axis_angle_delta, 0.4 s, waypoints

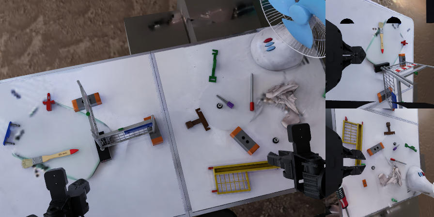R 238 -388 57, 38 -6 -92, -18 -98 -1, 23. L 356 214 52, 45 -9 -89, -15 -99 2, 0. Camera 150 21 1112, 32 -11 -94, -33 -94 0

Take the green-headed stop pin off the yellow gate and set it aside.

right position: -0.6 -1.0 -0.4; rotation: -0.16 0.32 -0.93 2.7; gripper: 2.4
left position: 0.0 0.0 0.0; rotation: 0.80 -0.19 -0.57 0.2
